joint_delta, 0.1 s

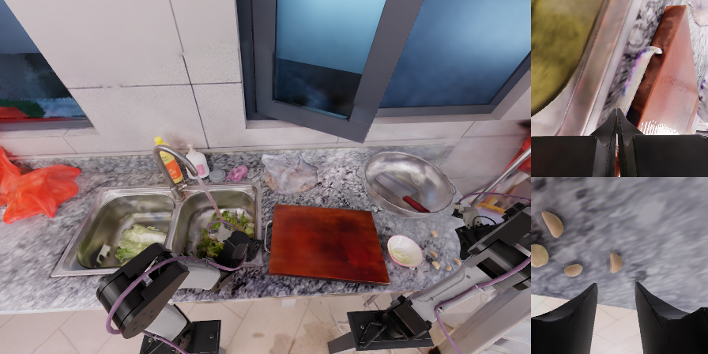R joints -62 113 86 -60 -13 -75, 182 -636 57, 23 6 -97, 24 -97 0, 35. L joints -41 90 21 35 -14 -81, 278 75 27, 76 -34 -55, 34 -50 79, 0. Camera -88 65 802, 66 -3 -75, -5 -100 -1

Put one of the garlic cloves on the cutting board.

R499507480519500500499 L500500500500500500500
